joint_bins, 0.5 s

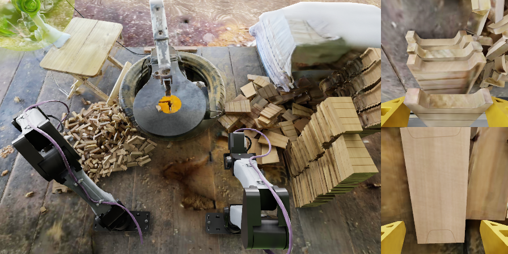R joints 1 71 25 -21 18 -4, 239 -248 34, 38 -31 -87, -5 -95 32, 70. L joints 46 116 85 -79 -13 37, 182 441 75, -38 -7 -92, 12 -99 3, 66. Camera -121 -29 928, 50 -1 -87, 2 -100 2

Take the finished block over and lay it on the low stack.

128 129 129 127 128 129 192 128 127 127 129 128 127 69
